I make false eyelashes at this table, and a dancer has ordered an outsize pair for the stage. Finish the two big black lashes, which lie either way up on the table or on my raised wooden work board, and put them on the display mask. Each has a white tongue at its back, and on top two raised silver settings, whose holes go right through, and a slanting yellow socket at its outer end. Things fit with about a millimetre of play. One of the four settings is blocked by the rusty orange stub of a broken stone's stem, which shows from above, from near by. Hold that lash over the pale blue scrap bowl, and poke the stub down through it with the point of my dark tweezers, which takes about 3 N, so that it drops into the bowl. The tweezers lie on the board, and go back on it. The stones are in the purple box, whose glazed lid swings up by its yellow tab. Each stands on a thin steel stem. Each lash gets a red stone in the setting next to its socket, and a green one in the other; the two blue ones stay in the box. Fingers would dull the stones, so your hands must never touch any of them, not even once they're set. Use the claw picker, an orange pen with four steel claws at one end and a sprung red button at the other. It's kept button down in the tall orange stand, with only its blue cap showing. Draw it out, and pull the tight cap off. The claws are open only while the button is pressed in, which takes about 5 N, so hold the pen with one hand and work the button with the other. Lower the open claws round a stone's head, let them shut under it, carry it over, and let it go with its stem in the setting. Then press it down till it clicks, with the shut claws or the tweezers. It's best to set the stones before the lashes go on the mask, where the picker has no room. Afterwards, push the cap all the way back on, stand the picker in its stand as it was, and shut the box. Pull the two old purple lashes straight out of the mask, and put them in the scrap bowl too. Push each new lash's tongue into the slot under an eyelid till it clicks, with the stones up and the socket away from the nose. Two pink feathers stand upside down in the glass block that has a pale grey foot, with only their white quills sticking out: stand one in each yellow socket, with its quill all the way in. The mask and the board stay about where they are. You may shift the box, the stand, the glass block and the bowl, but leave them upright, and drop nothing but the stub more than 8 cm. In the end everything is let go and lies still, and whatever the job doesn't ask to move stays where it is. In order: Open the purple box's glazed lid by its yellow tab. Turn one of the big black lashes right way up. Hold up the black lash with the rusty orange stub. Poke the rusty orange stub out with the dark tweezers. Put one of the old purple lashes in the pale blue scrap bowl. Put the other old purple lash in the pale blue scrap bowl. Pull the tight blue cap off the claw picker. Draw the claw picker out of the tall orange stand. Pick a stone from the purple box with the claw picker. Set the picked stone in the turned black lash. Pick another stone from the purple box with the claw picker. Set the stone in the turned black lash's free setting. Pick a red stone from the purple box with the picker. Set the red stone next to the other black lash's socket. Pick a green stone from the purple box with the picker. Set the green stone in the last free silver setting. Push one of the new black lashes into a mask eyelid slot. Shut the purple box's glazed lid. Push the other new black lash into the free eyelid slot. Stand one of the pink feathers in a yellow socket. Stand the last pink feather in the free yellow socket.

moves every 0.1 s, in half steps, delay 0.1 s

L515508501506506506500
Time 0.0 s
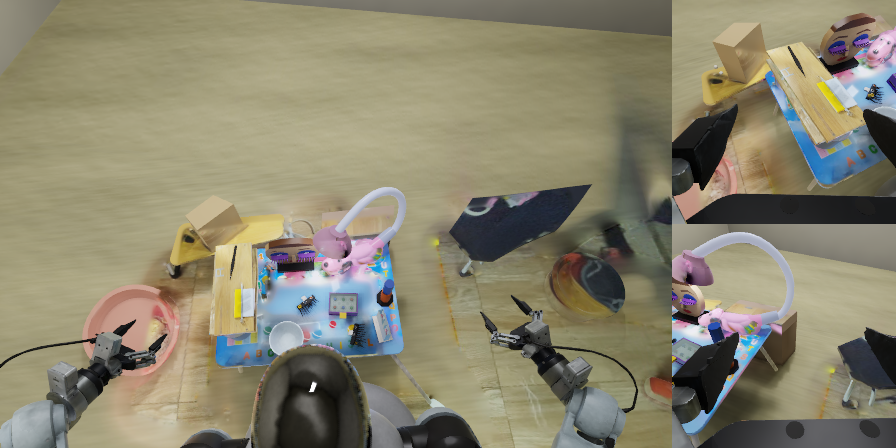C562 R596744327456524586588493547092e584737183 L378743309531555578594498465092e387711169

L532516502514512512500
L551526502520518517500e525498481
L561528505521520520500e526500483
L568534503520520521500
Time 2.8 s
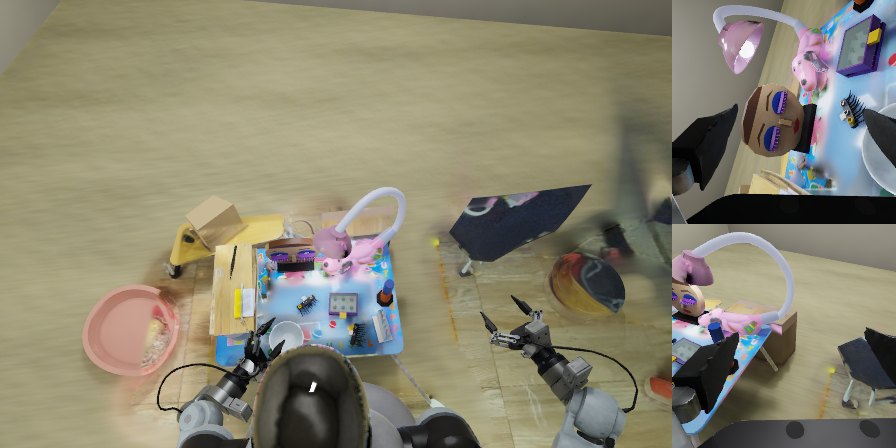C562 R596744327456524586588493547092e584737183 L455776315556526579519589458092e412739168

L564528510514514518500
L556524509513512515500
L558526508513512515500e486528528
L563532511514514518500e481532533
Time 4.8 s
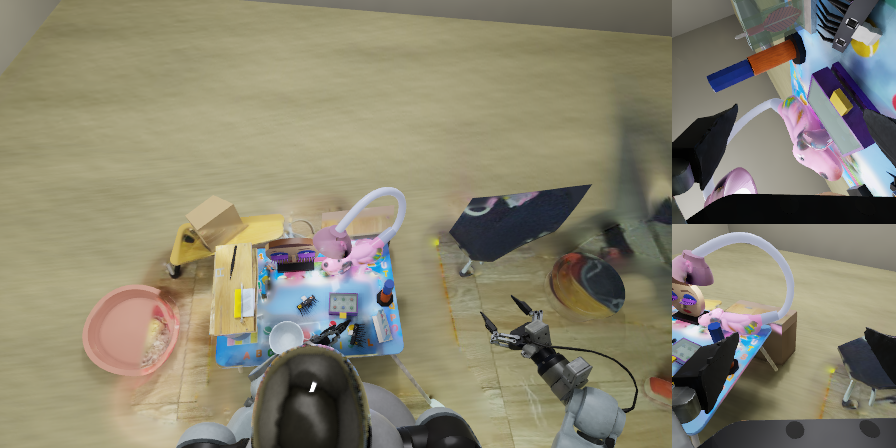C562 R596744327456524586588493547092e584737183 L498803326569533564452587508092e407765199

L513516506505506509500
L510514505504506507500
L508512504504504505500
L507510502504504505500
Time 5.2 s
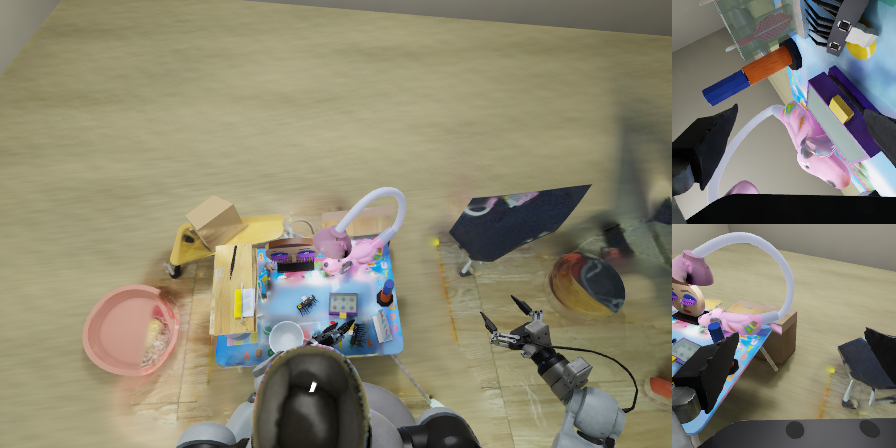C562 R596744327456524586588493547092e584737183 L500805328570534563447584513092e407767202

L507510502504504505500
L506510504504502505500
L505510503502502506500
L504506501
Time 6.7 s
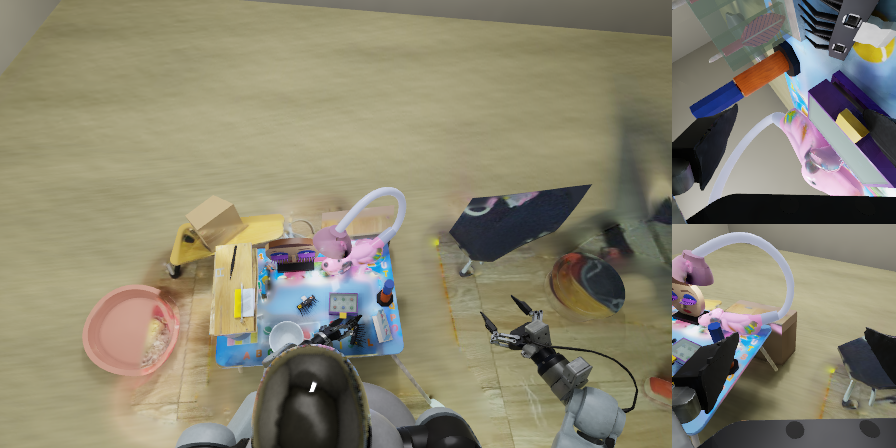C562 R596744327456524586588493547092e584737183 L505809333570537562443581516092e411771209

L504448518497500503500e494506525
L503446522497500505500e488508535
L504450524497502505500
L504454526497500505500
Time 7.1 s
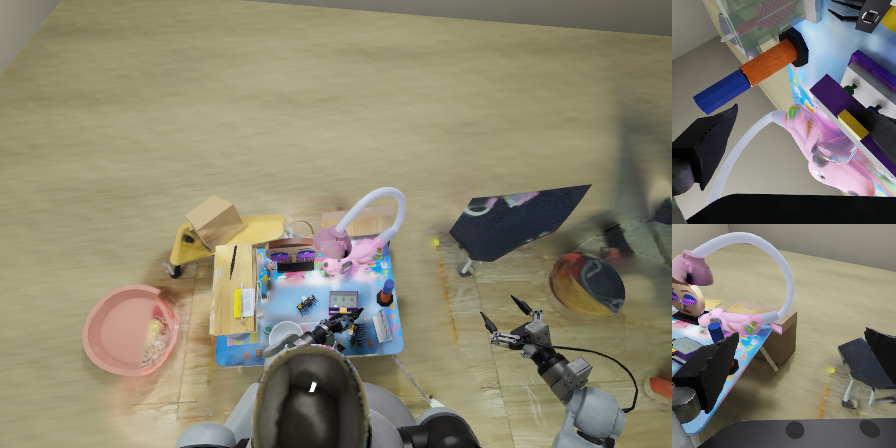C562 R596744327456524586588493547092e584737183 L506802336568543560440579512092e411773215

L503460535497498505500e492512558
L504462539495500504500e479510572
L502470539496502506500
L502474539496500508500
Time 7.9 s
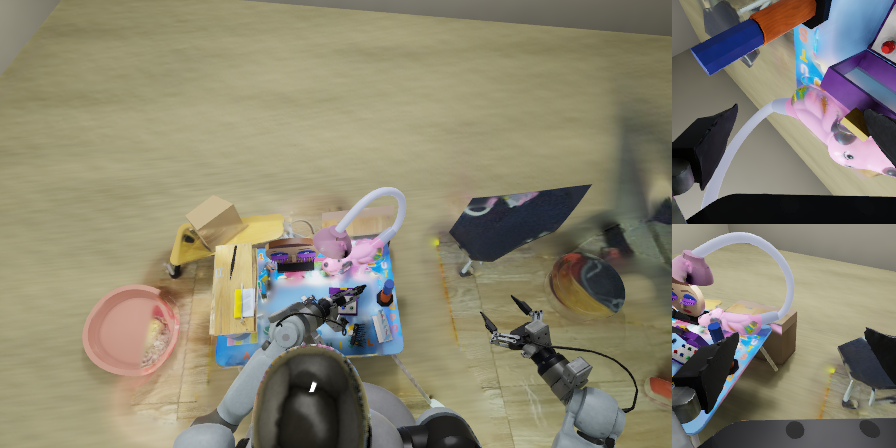C562 R596744327456524586588493547092e584737183 L507792351564553556433574506092e409776240

L502506537496500506500e487490563
L500506534496500506500e474484563
L492510528496500506500
L495506523495498504500
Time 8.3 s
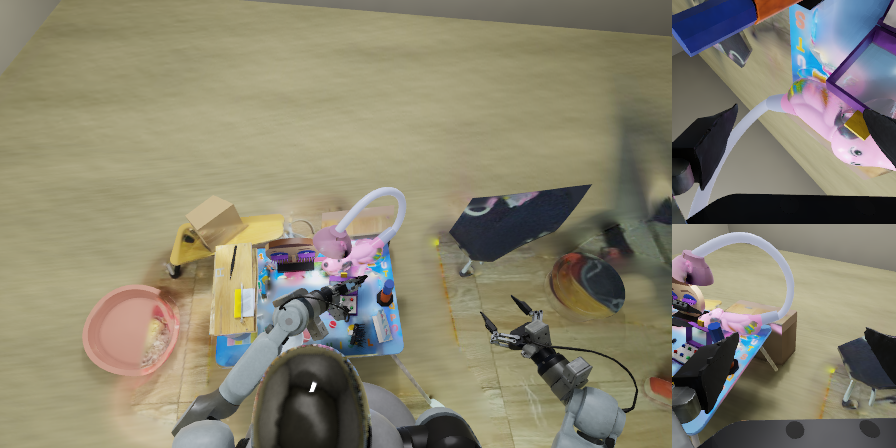C562 R596744327456524586588493547092e584737183 L508793359562557554430572504092e408775252

L483480499497498503460e473486521
L472448480500500500460e453480509
L477458482503502501460
L494480496502500499462
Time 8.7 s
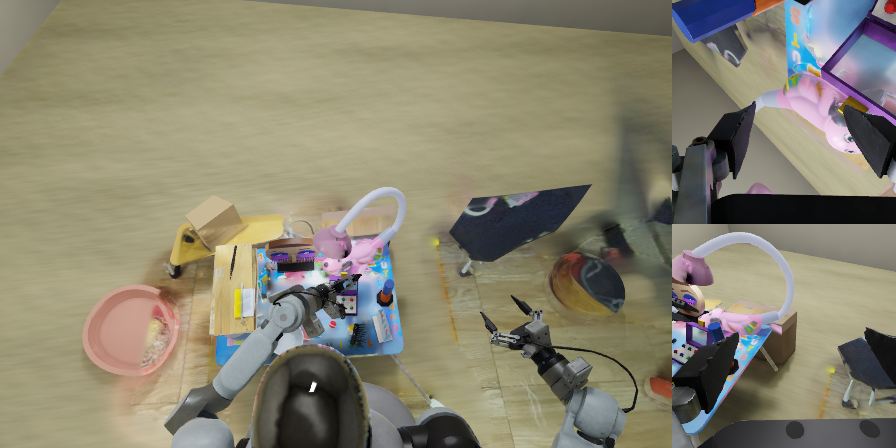C562 R596744327456524586588493547092e584737183 L504789358560560553429570502061e404773255

L497496499502500499475
L498498501502500499485
L497500499500500500495
hold
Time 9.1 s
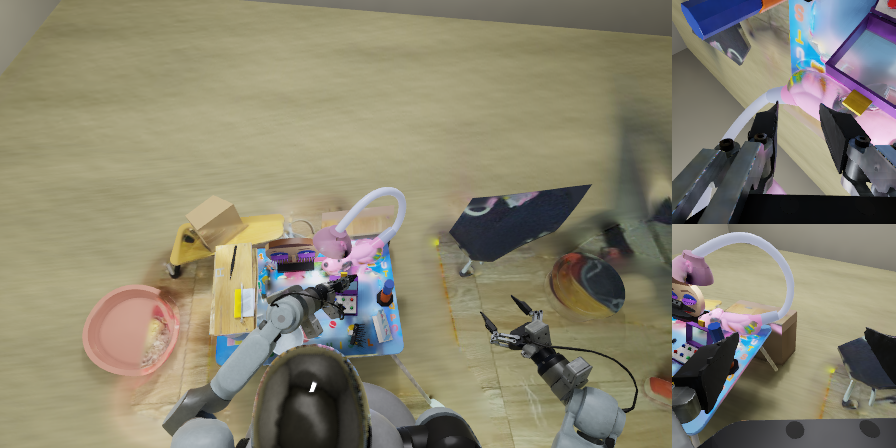C562 R596744327456524586588493547092e584737183 L504787357561559553429570503030e403772255

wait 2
L499500498497498499500e497500499
L503504497494498496500e497498503
L508510493489498493500e494496506
L510518491484496490500e489492512
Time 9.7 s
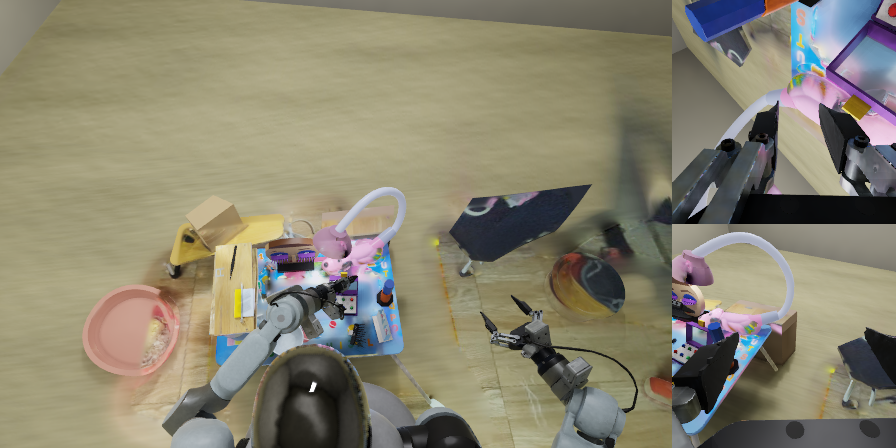C562 R596744327456524586588493547092e584737183 L505788356562560551431572500030e402772256

L509526489478494490500e487490517
L510534484473494490500e486488521
L509536482468492487500e484486522
L505544477462490487500e481484525
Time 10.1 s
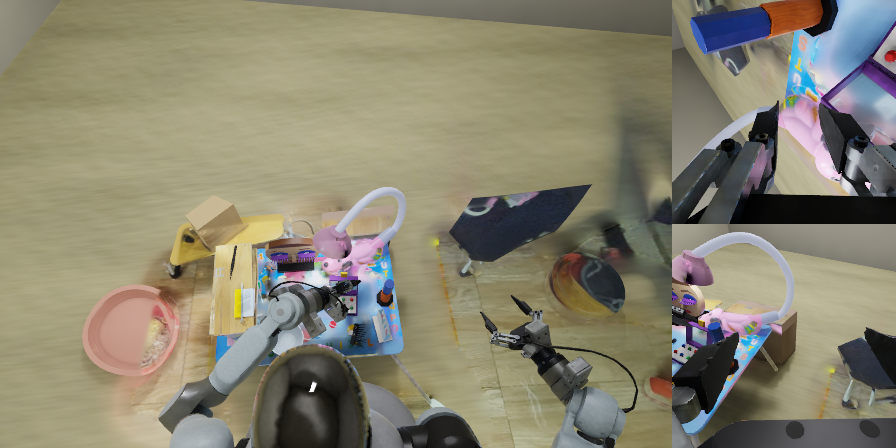C562 R596744327456524586588493547092e584737183 L508792353565562543438577484030e400770259

L502546474458488488500e482482527
L498548469455486492500e480480530
L495550466451484493500e480478530
L490548463449484493500e480478530
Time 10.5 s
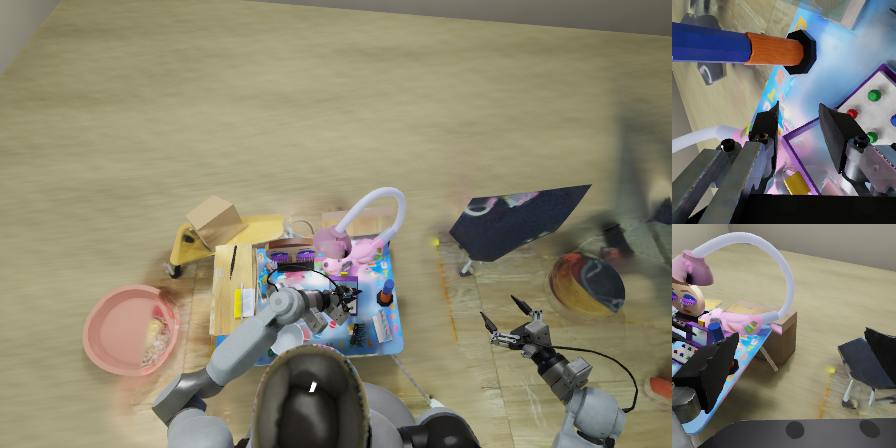C562 R596744327456524586588493547092e584737183 L509801346568568528448572454030e396766265

L485546461448484496500e480476528
L481542460447484498500e480476528
L478536459447482498500e479476526
L476530459449482500500e480476521
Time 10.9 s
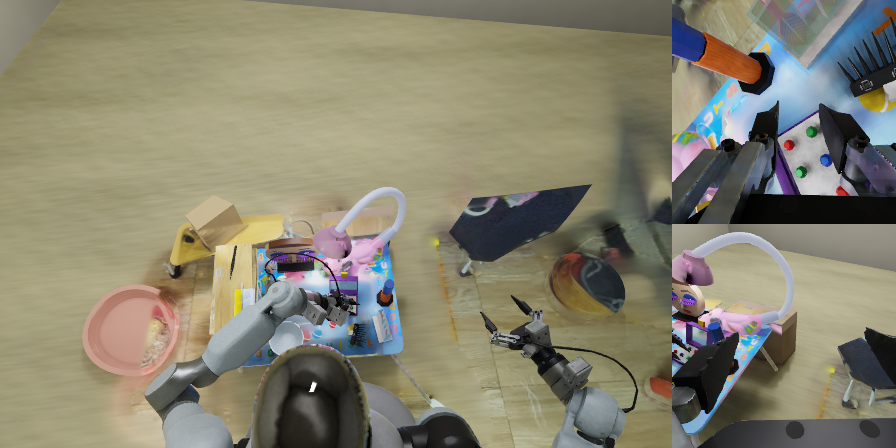C562 R596744327456524586588493547092e584737183 L508808337569572508457550424030e392761270

L476524458450484502500e482476521
L477516461452484501500e483476520
L477510468456484502500e483478518
L478506471463486502500e486480515
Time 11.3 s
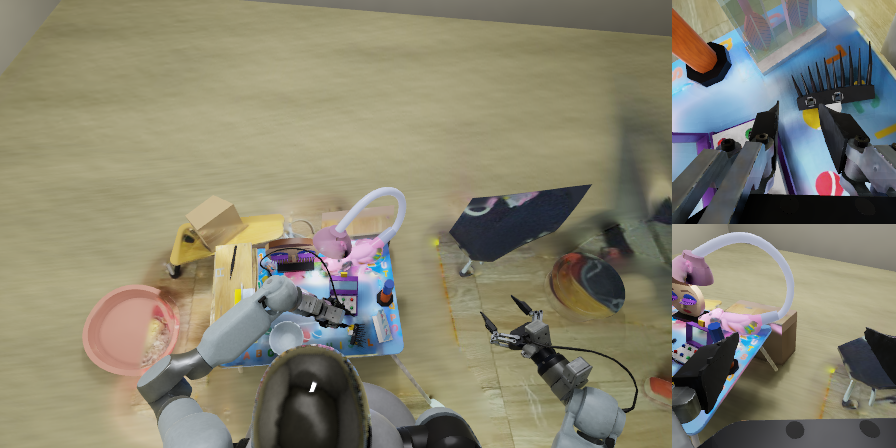C562 R596744327456524586588493547092e584737183 L504811328570571490468519407030e389757274

L482502477469490502500e489484512
L484500482473492502500e493486511
L488498489480494502500e494490508
L492500494488496502500e496494506
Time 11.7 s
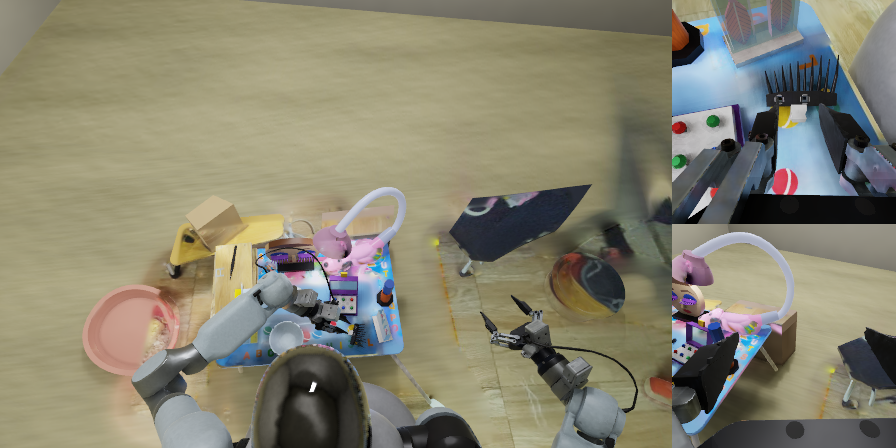C562 R596744327456524586588493547092e584737183 L501810323571568479474497403030e386754277

L496502499e496496501
L496504501
L497502503
L497502503
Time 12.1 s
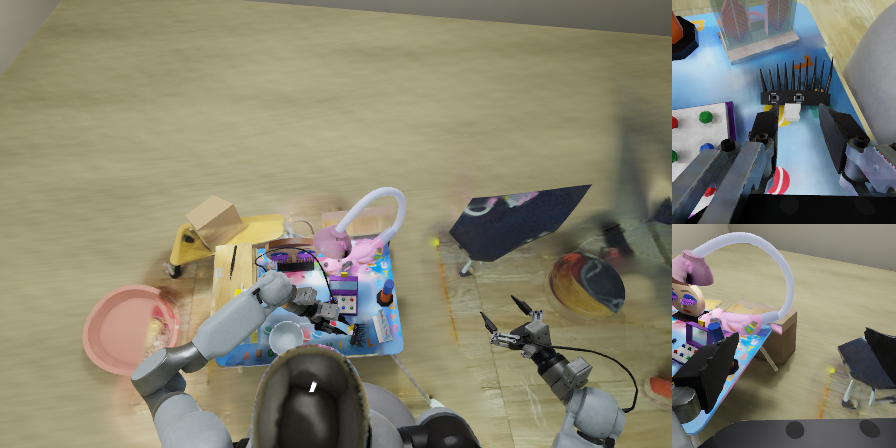C562 R596744327456524586588493547092e584737183 L501810322570567477475494403030e386753277

L497502503
L498502501
L498502501
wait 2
L504522499
L508542498
L513544494
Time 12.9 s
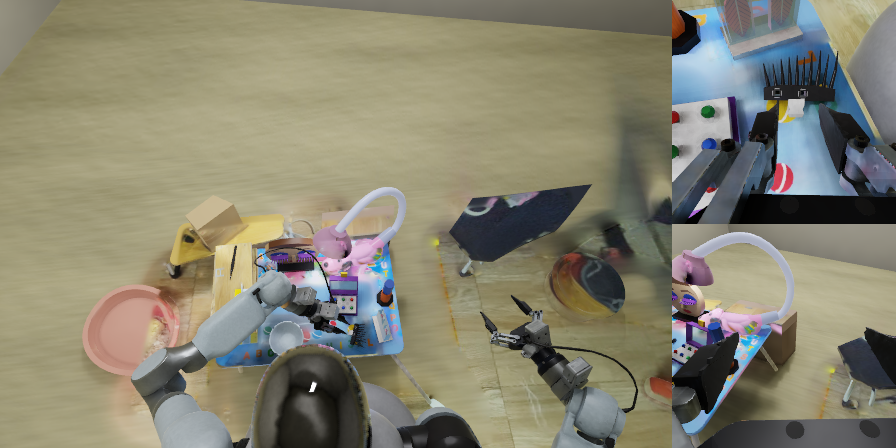C562 R596744327456524586588493547092e584737183 L501813323570568478476494403030e386753277

L515532493
L513520496
L513514496
L511508496
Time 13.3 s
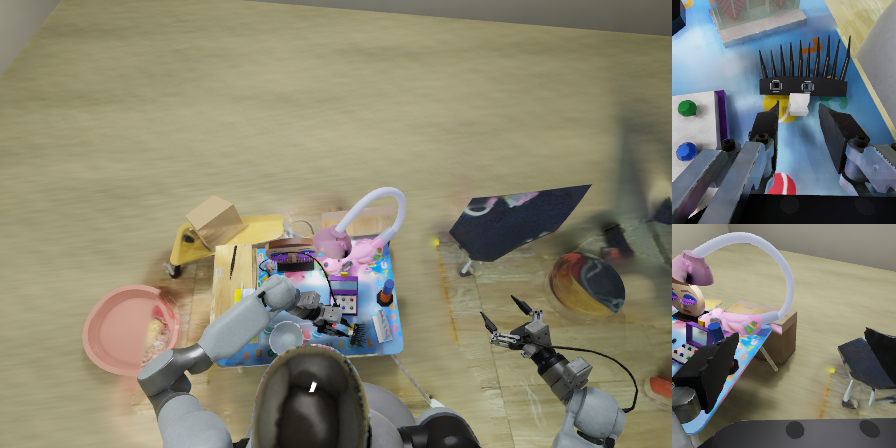C562 R596744327456524586588493547092e584737183 L503819322570568478476493403030e389756277

L509506495
L505504496499500498470
L505502496499500498470
L504500499499500498478
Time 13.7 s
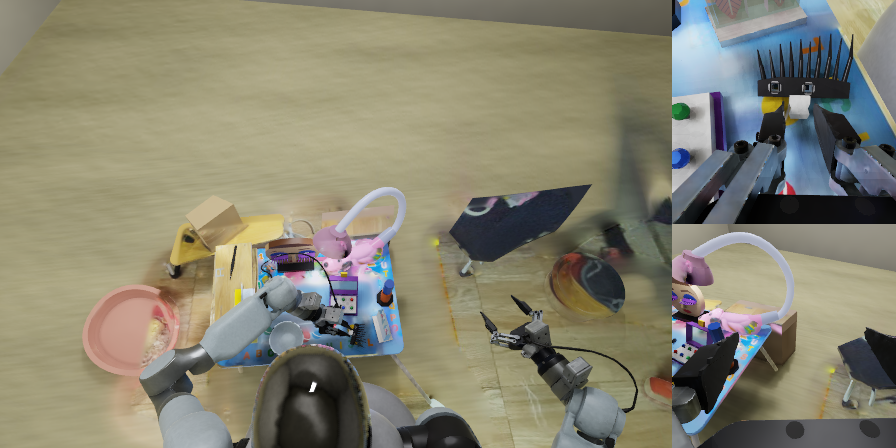C562 R596744327456524586588493547092e584737183 L504820321570567478476493403018e389756277

L504498501499500498485
L504498499500500500485
L504500499500500500485
L504472499
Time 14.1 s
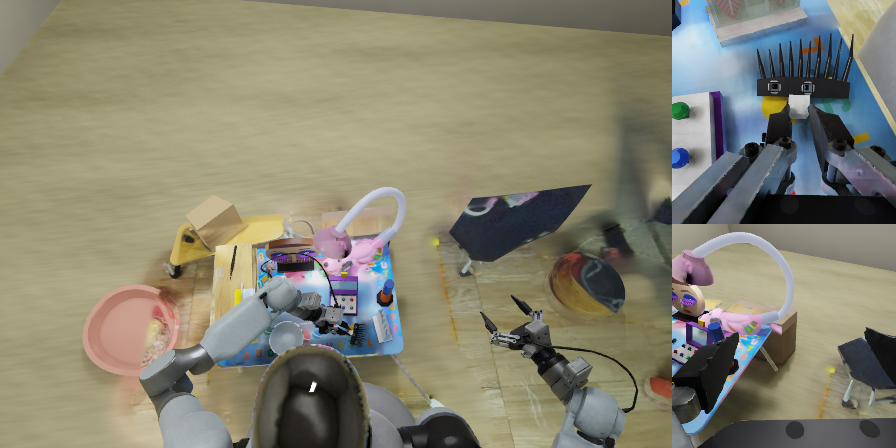C562 R596744327456524586588493547092e584737183 L504820322571567478476493403015e389756277

L504444499
L505416503
L505408503
L504404501
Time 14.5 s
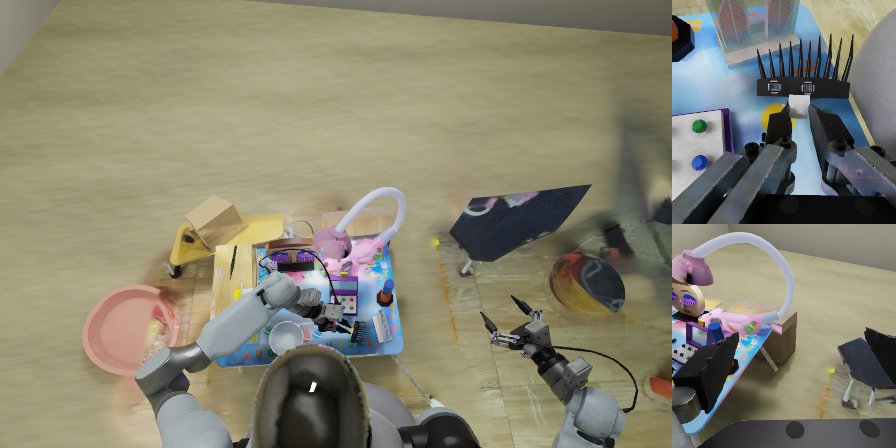C562 R596744327456524586588493547092e584737183 L504809321570567477476492403015e388754278

L504404501
L503442501
L502478499e492488509
Le495492504
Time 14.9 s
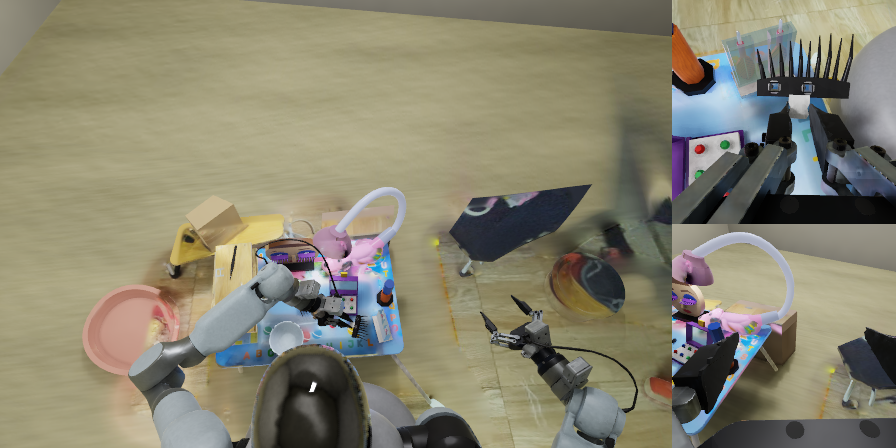C562 R596744327456524586588493547092e584737183 L504795322571567478476493403015e385750281

hold
hold
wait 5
L544458500504506486490e517504513
L631356495507514456490e554512543
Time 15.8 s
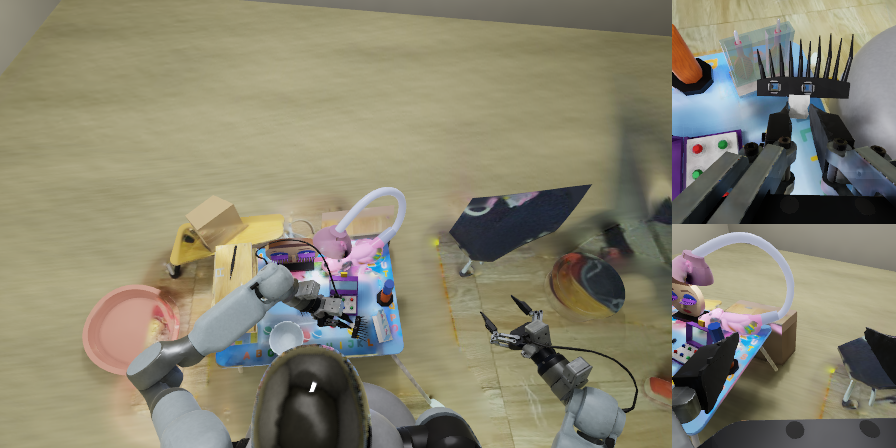C562 R596744327456524586588493547092e584737183 L505794321572566477475494403015e386750282

L686270483508522434490e584516565
L643296480509518444490e574510553
L558406491505508475490e533504523
L508484499
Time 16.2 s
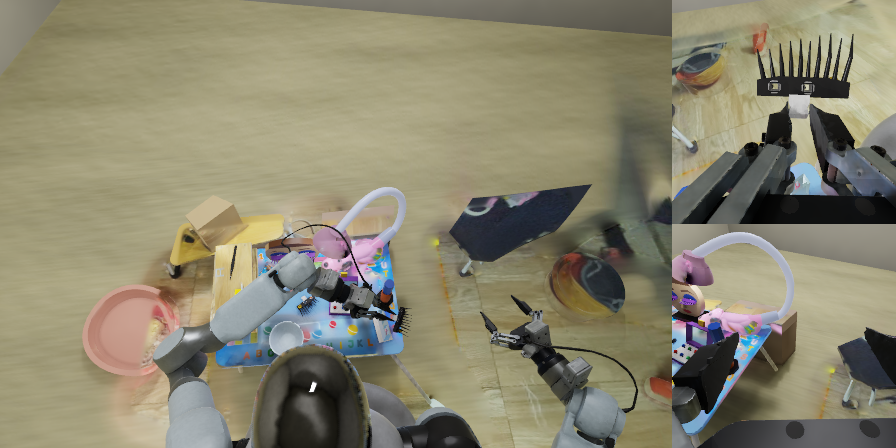C562 R596744327456524586588493547092e584737183 L533759318587538470464509407015e398752291

hold
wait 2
R476502504501490497500e511492503
R412508508504466494500e542472513
R339520498506438492500e576448526
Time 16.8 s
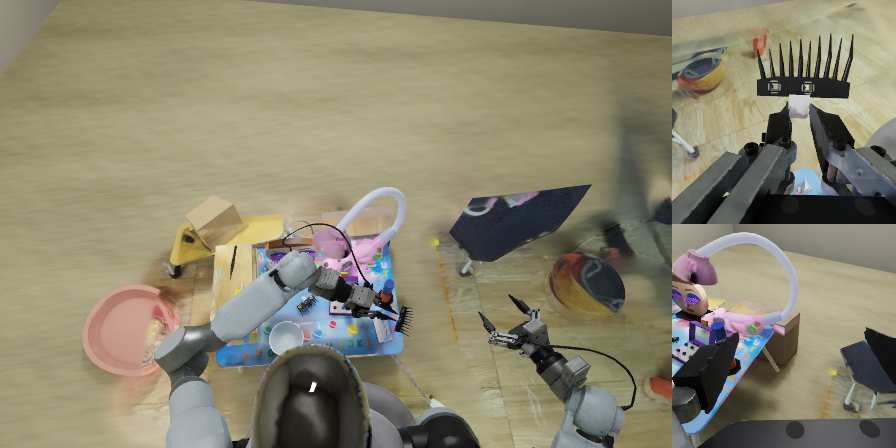C562 R591744328451523584585491552092e587735184 L533758318588538470464510407015e398752291

R296534470504420494500e595432540
R298540436504418499500e595428551
R335540420503430501500e577436548
R397528437499454503500e549458534
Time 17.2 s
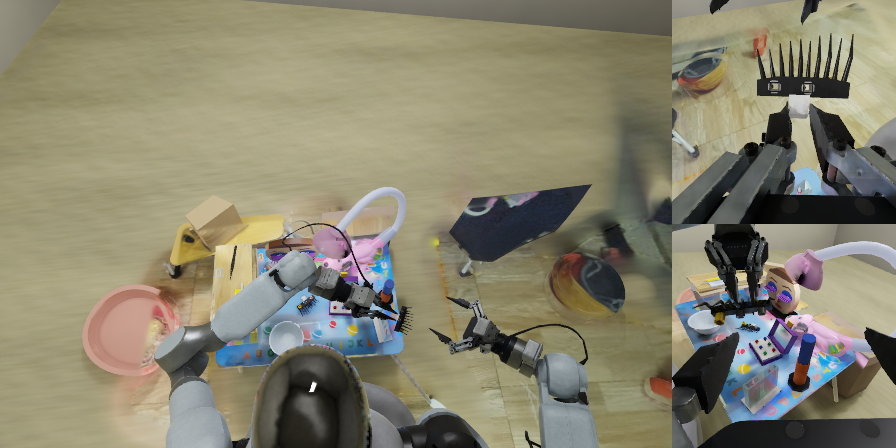C562 R554750320416522549546484587092e603724192 L533758318588538470464510407015e398752291

R459512471498482501500e520482517
R491504492
hold
hold
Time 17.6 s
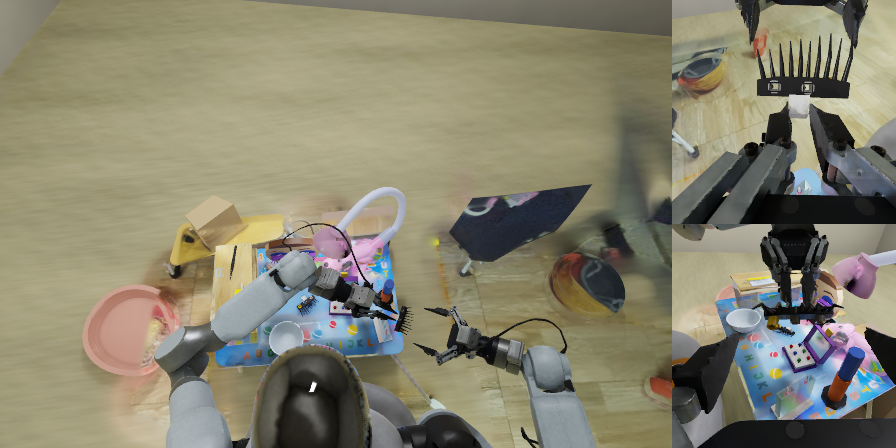C562 R545752314410522537534485593092e609720196 L533758318588538470464510407015e398752291

hold
R484504508501498504490
R473508515502498506490
R475508513501498504492
R480508511
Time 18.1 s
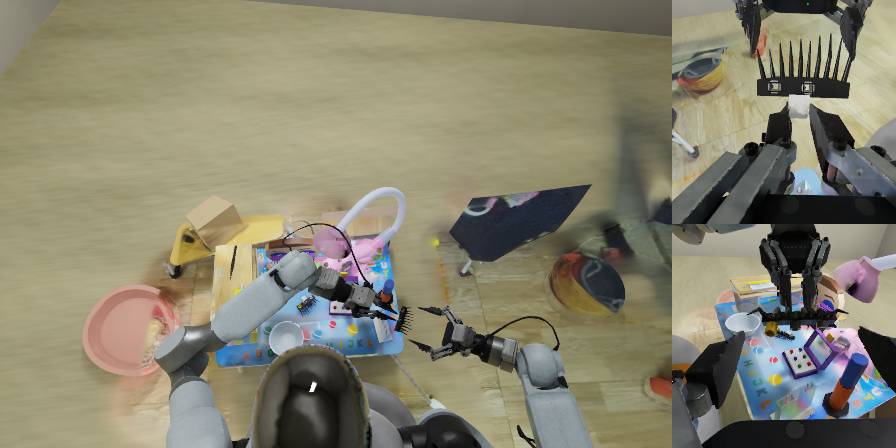C562 R542753316409519536534485593083e610720197 L533758318588538470464510407015e398752291

R480506509
R481502506
R485502505
R490502503
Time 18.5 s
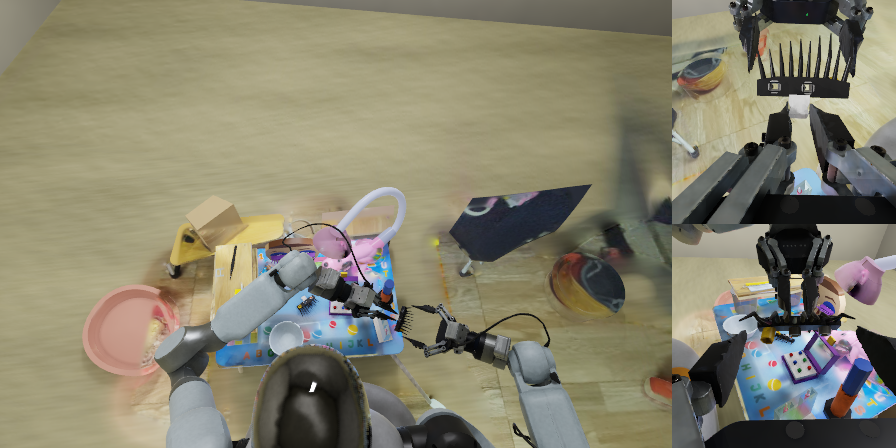C562 R539754317409519537534485593082e611721199 L533758318588538470464510407015e398752291

R490502501
R489502504
R489502504
R490502503
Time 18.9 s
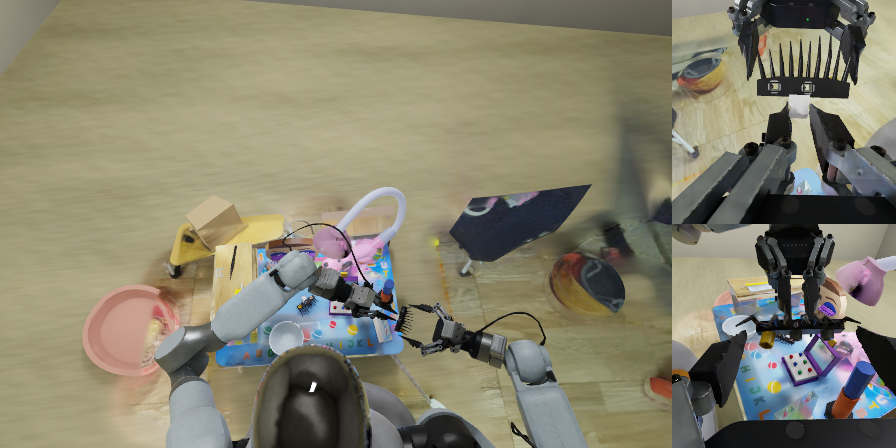C562 R537755318409519536534485593082e611721200 L533758318588538470464510407015e398752291

R490502503
R494502502500500500468
R497500499500498500468
R498500501500498500476
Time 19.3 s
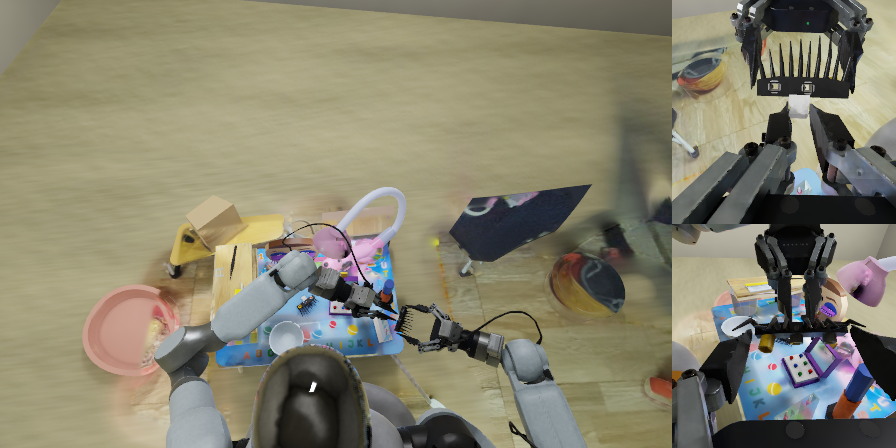C562 R536755318409519536534485593071e612722201 L533758318588538470464510407015e398752291

R498500501500500500483
R497500499500500500483
R499500498500500500483
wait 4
L502500499500500500514
L503500501500500500513
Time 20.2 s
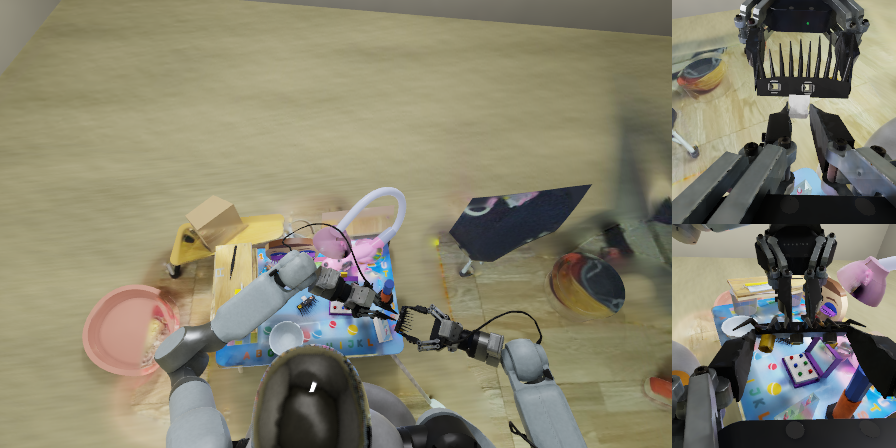C562 R535755319409519536534485593068e612722201 L533758318588538470464510407015e398752291

L500500500500500500511
L498500501500500500505
hold
hold
